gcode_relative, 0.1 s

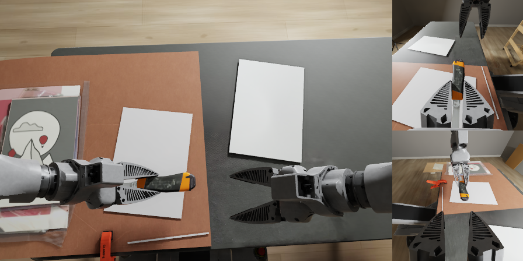R 293 -85 138, 1 66 -75, 100 -1 0, 78. L 323 108 81, 10 -66 -74, -99 -14 -1, 34. Base. Camera 230 13 785, 31 -1 -95, 3 -100 2

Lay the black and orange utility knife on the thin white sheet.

T1 G91 G1 X0.4 Y-4.3 Z0.0 A0.0 B0.0 C-0.5 S79.8
T2 G91 G1 X7.4 Y2.3 Z-5.2 A0.0 B0.5 C1.6 S0.0
